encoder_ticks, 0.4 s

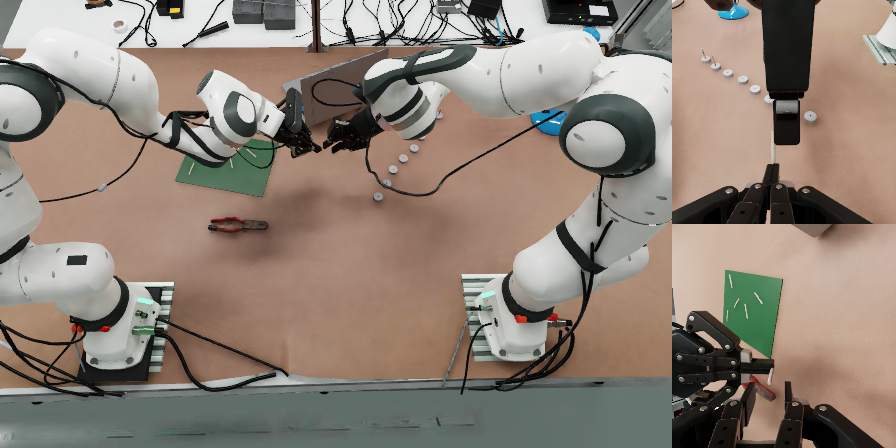R joints 14 13 32 -129 74 152 -23, 405 -42 188, -2 70 -71, 0 -71 -70, 32. L joints 6 32 -55 -124 -48 169 97, 417 -2 162, -3 -71 -70, -100 2 2, 2. Camera -222 -25 1076, 40 -3 -91, -3 -100 2
2202,2194,2409,581,2894,3783,1785,32,2119,2408,1418,633,1498,3974,3146,2

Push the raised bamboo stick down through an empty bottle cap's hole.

2202,2220,2419,596,2924,3813,1763,32,2108,2399,1428,631,1506,3977,3132,0
